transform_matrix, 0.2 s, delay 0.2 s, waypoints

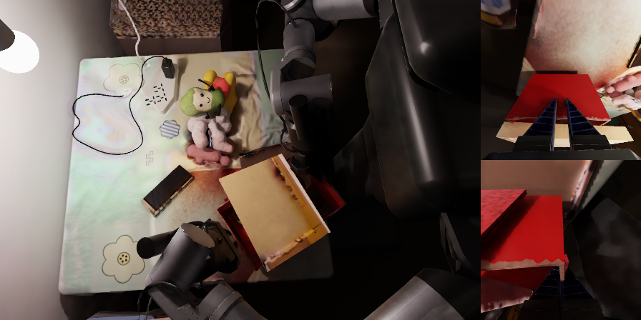R 109 14 134, -25 38 -89, -85 -53 1, 3. L 350 155 135, -27 -15 -95, 52 -85 -1, 21. Camera 331 194 956, -2 -28 -96, -100 6 0
right matrix: 0.467 -0.848 -0.251 0.109 -0.760 -0.530 0.376 0.014 -0.452 0.015 -0.892 0.134; gripper: 0.003
left matrix: 0.812 0.519 -0.266 0.350 0.495 -0.855 -0.155 0.155 -0.308 -0.006 -0.951 0.135; gripper: 0.021

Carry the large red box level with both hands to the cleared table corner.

right matrix: 0.525 -0.814 -0.250 0.124 -0.721 -0.581 0.378 -0.006 -0.453 -0.018 -0.891 0.141; gripper: 0.000
left matrix: 0.767 0.578 -0.280 0.336 0.543 -0.816 -0.198 0.139 -0.343 -0.001 -0.939 0.138; gripper: 0.020
